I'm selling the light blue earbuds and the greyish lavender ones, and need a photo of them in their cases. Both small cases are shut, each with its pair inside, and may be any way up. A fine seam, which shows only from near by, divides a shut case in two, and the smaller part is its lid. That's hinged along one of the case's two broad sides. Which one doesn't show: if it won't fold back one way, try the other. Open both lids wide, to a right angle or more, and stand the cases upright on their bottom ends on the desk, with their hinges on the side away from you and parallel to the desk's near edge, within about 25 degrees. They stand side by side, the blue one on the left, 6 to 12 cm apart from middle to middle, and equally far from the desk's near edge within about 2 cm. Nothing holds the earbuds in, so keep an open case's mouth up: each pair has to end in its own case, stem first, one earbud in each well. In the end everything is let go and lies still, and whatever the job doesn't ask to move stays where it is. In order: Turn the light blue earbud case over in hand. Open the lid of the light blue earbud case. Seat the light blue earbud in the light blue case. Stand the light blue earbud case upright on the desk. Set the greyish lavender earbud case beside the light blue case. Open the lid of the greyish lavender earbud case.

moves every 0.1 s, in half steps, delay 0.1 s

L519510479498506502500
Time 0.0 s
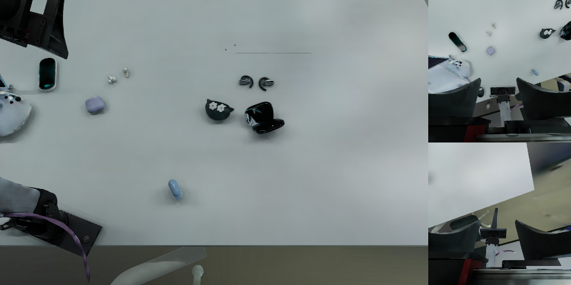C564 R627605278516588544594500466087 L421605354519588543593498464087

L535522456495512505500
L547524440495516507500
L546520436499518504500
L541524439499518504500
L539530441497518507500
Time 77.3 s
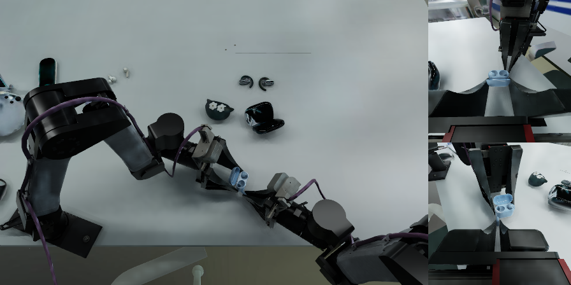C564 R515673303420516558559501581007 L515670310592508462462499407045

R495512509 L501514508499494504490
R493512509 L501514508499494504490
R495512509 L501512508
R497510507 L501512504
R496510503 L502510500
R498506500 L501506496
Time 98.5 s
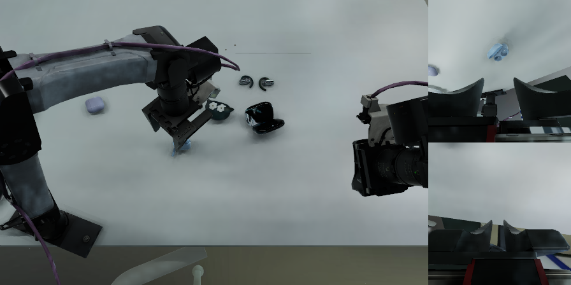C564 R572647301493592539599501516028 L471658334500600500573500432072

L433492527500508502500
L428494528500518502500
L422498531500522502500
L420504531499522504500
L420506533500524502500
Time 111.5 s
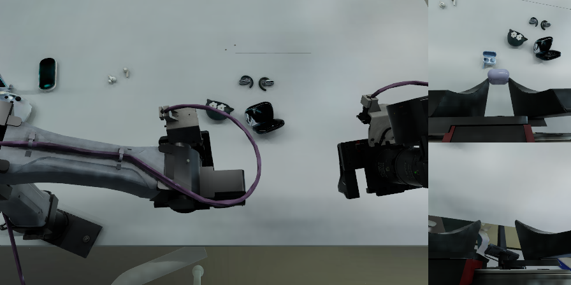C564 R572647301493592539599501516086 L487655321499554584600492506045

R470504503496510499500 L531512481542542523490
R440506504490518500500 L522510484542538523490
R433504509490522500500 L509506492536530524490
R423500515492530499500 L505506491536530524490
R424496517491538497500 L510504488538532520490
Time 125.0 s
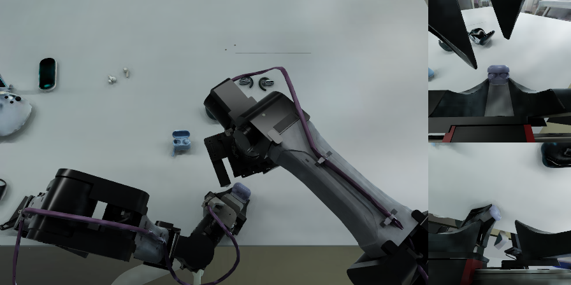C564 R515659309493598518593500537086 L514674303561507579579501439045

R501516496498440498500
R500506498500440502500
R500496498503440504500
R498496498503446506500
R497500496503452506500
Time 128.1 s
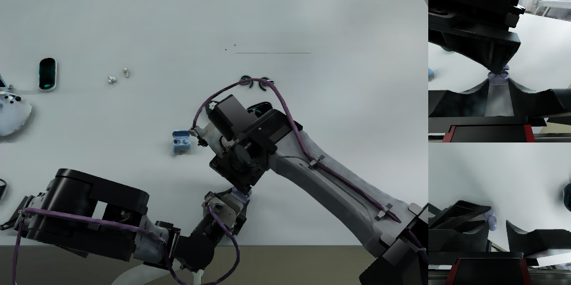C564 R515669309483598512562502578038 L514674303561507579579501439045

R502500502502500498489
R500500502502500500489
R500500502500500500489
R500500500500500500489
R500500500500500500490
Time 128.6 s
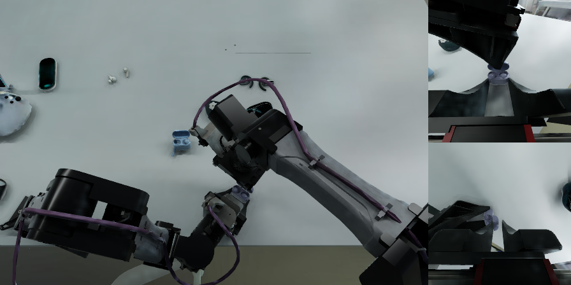C564 R515669309484598512563501578018 L514674303561507579579501439045

R498500500500500500494
hold
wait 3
R498494500
R498490502
R498486502
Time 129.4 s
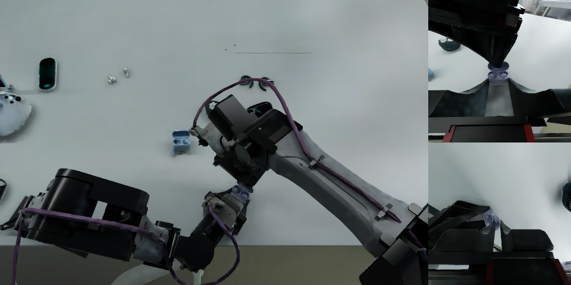C564 R516669309484598512563501578012 L514674303561507579579501439045

R495482505
R493482505 L496502503
R493484507 L496502503
R493484507 L494502503
R493484507 L494502503
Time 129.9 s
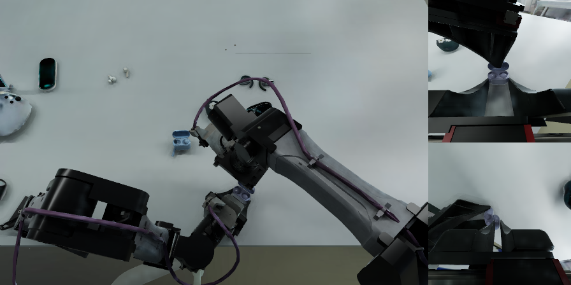C564 R516669308485598511563501578012 L515674303562507578578501438045

R493484507 L494502503
R493484507 L494502503
R493484507 L494502503
R493484507 L494502503
R495486509505500503500 L494502503
R495486507 L494502503
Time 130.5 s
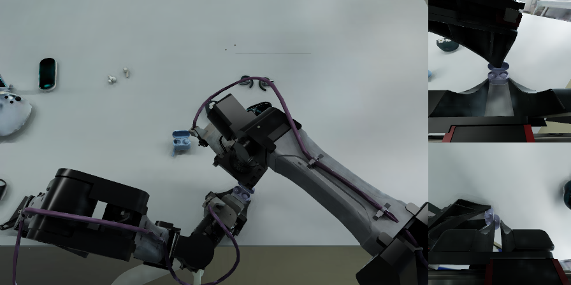C564 R516669308485598510563501578012 L515674303562507578578501438045

R495488507 L496502503
R495488505 L496502503
R497490505 L496502501
R497490505 L496502501
R499492504 L496502499
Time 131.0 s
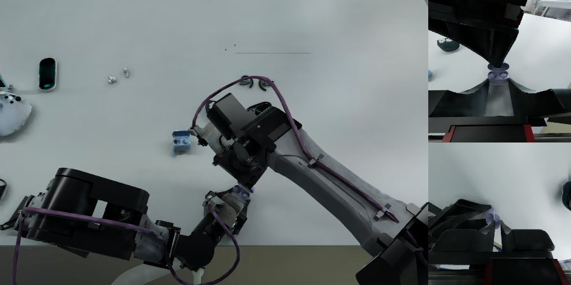C564 R515668308485598511562501578013 L515674304561507579579501438045

R499492504 L496502499
R498492502 L496502499
R498494502 L496502499
R498494502 L496502499
R498494502 L496502499
R498494502 L496502499
R498494502 L496502499
R498494502 L498502498
R500494502 L498502498
R500494502 L498502498
R500494502 L498502498
R500494500 L497502496
R500496500 L497502496
R500496500500500502540 L498502498
R500496500500500502540 L497502496
R506508489495500497540 L497502496
R513548480486500490535 L497502496
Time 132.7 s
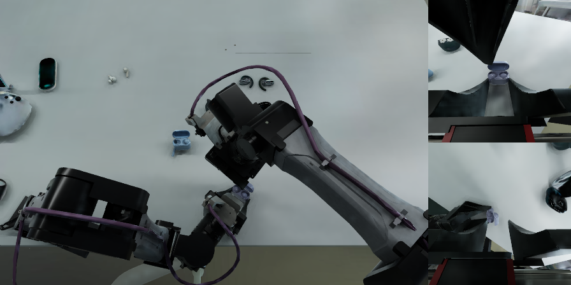C564 R513659312478596519563498578055 L515674304561507579579501439045

R517572477482500487528 L497502496
R517572479482500487511 L497502496
R513568480482500487500 L497502496
R510552484486500490500 L497502496
R505530491491500495500 L497502496
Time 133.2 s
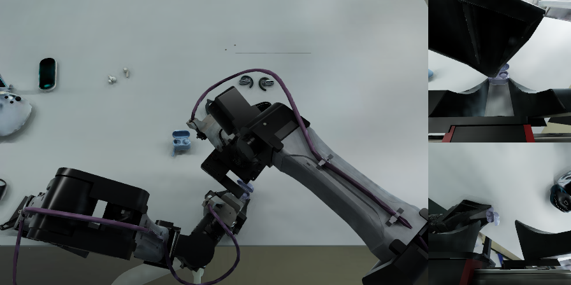C564 R514664310482597515562500578086 L515674304561507579579501439045

R502484498 L497502496
R498454500 L497502496
R497438507505508505500 L498502498
R496434515512516510500 L497502496
R522442509512532512500 L497502496
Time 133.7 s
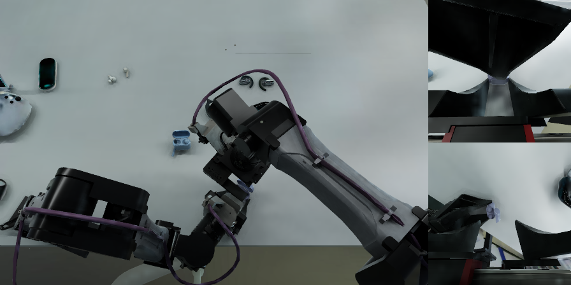C564 R516664308486599510563501578086 L515674304561507579579501439045

R543436505516542514500 L497502496
R569424501519550515500 L492484513500492500490
R580416503521550515500 L486466529500484500490
R565426504518540513500 L487460531500482500490
R565438502518538509500 L483456545501474494490
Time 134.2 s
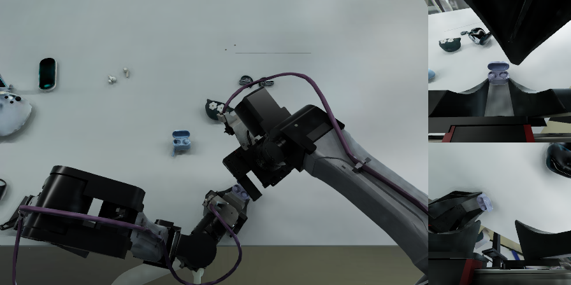C564 R527659306485597518579501561086 L514674304561510579579504439045

R572450496515536508500 L480452562500464488490
R578450495515536508500 L476448575502458488490
R585444500518536509500 L473446583502452486490
R585444500520536509500 L473444585501452482490
R585448496519534507500 L475442585500452478490
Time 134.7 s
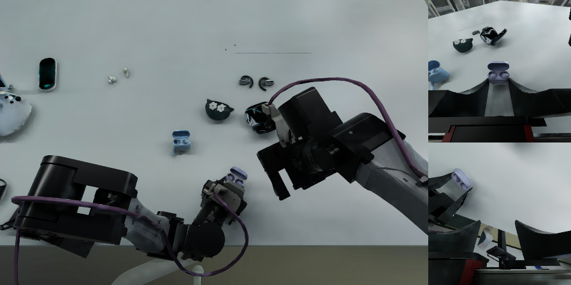C564 R542655304487596526591501542086 L510674312549512586586510450045

R585452496519532505500 L477444585502452477490
R586456496519532505500 L481444582504452475490
R587458498519532505500 L482446578504454475490
R588460496517526503500 L485450571504454475490
R583462497514518502500 L490452562506456473490
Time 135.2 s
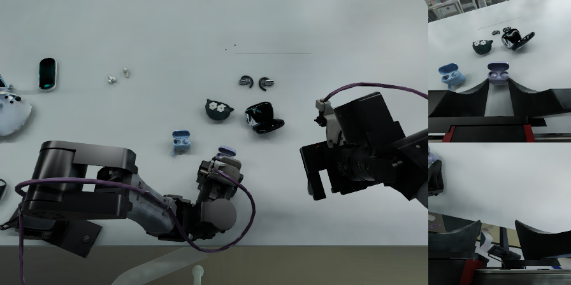C564 R560651302491594534597500524086 L504674326528512595594515470045

R573464498512510502500 L493454556505458471490
R559468499512506502500 L496456547507462470490
R533472501511500502500 L499464543507470468490
R512472502511498502500 L500472538507476468490
R501474504511496502500 L502478534508482474490
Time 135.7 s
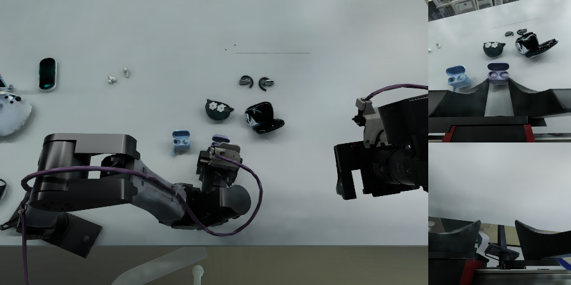C564 R572650301495593536599499515086 L501674334513511599598513486045

R499474504511498504500 L503478530507484479490
R499474504511498504500 L502482524506488487490
R499472504511498504500 L501488518504490489490
R500476502509498503500 L501490518505490491490
R500486502 L501494516503490493490
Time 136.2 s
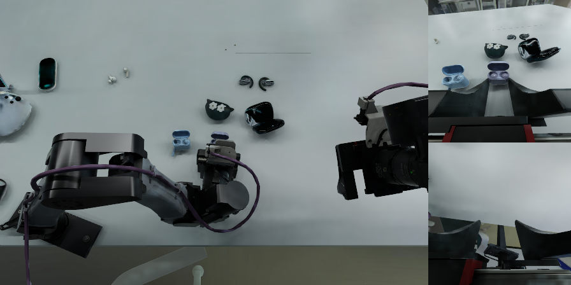C564 R572648301494592539599500516086 L502674336510509599599505490045

R500496502 L501500516503492493490
R500500502 L503500516503492493490
L501502516501492496490
L500500514502494498490
L502500514501494496490
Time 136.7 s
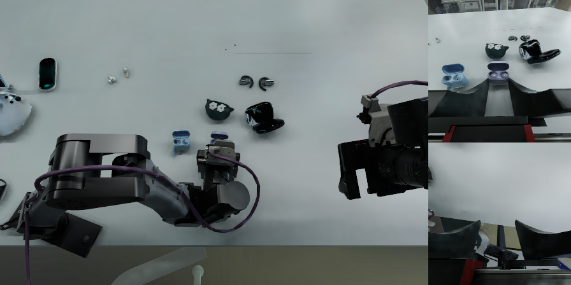C564 R572646301494591540599500516086 L501674336508507599600504492045

L500500514
L500500514
L502500514
L500500514
L500500514
L502500514
L500500514
L500500514
L500500514
L502498514
L499498506501496496524
L498496498501496496524
L498490488501500494518
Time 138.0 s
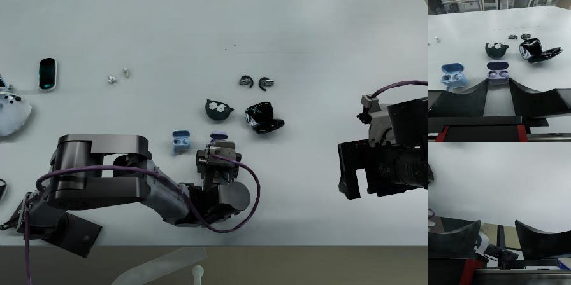C564 R572646301494591540599500516086 L501675336507507600600505493058

L507486479499508492500
L506484473499510494500
L506480465499514496500
L509468456499518496500
L510458452498520498500
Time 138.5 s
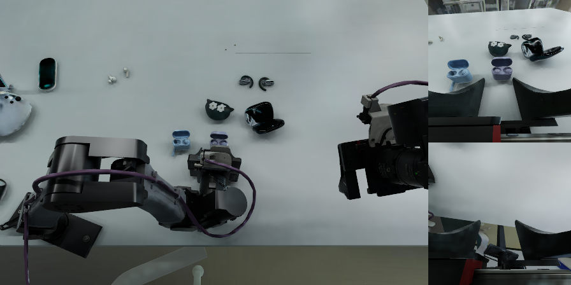C564 R572646301494591540599500516086 L499675333508507599600504491068

L514444447497522496500
L516430447498520490500
L517436465500514486500
L518438485501504482500
L516440499503496479500
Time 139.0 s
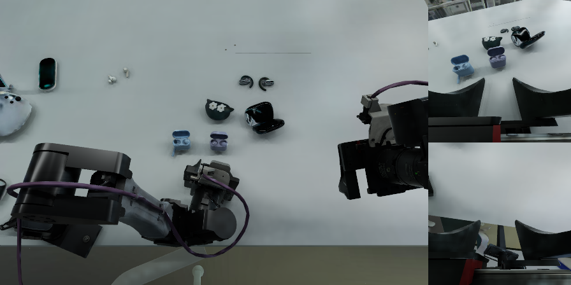C564 R572646301494591540599500516086 L499674323523511597596512476068

L515440504502494477500
L513440504502494477500
L513440504502494475500
L511446504501494480500
L505462503502494486500
